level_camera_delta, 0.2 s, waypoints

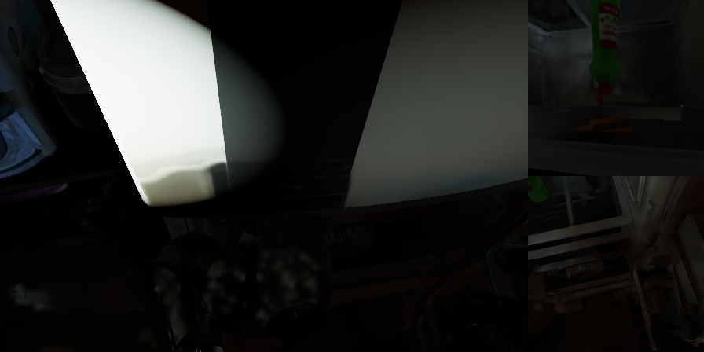R 306 835 190, 3 88 48, 100 0 -6, 89. L 32 806 478, -1 20 98, -100 -1 -1, 62. Camera 1091, 0 92 39, 100 0 0

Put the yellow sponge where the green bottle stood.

R500500500500500500501 L514501506500502499460
